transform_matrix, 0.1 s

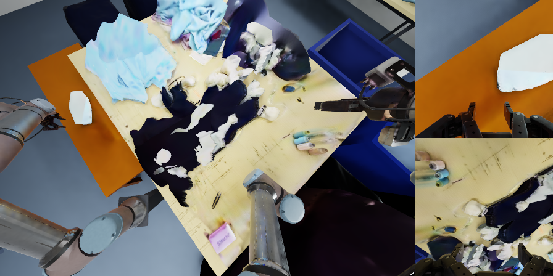R 374 -450 704, 49 0 -87, -1 100 -1, 88. L 601 942 204, 11 -1 -99, 99 -2 11, 50. Camera 215 -16 1033, 23 -7 -97, -9 -99 5
right matrix: -0.870 -0.007 0.494 0.374 -0.010 1.000 -0.003 -0.450 -0.493 -0.007 -0.870 0.704; gripper: 0.088
left matrix: 0.019 0.994 0.108 0.601 1.000 -0.018 -0.015 0.942 -0.013 0.108 -0.994 0.204; gripper: 0.050

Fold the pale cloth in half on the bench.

left matrix: 0.046 0.994 0.100 0.647 0.999 -0.045 -0.008 0.961 -0.003 0.101 -0.995 0.105
